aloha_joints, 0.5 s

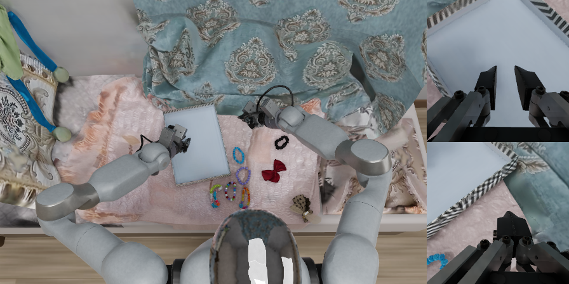R joints 9 63 -80 56 72 -7 -21, 659 -38 86, 39 59 -71, 84 -55 0, 0. L joints 4 -39 64 -90 -80 18 -16, 570 178 80, 57 -31 -76, -45 -89 2, 24. Camera -25 53 1427, 39 1 -92, 0 -100 -1
[0.073, -0.679, 1.110, -1.575, -1.396, 0.313, -0.288, 0.24, 0.152, 1.098, -1.388, 0.969, 1.253, -0.118, -0.370, 0.00]

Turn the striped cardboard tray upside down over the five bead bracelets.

[0.044, -0.654, 1.104, -1.192, -1.210, 0.167, 0.208, 0.00, 0.120, 1.307, -1.371, 0.745, 1.277, -0.151, -0.390, 0.00]
